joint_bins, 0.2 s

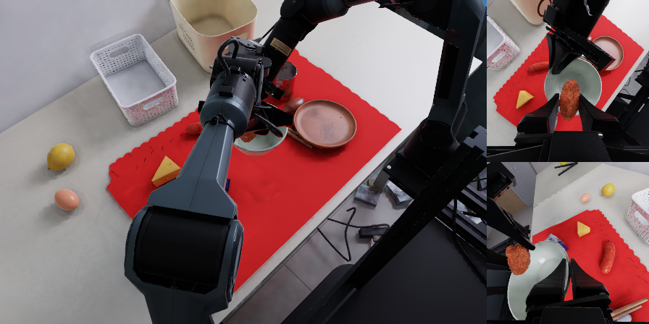R joints 18 109 -64 64 61 -90, 306 -39 150, -7 79 -61, 90 -21 -37, 7. L joints -54 91 -75 0 54 1, 241 -4 190, 24 -30 -92, -79 -61 -1, 36. Camera -90 299 785, 39 -34 -85, -67 -75 0

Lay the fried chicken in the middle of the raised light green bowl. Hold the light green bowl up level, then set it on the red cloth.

128 128 128 128 128 128 0 127 139 135 125 110 137 57
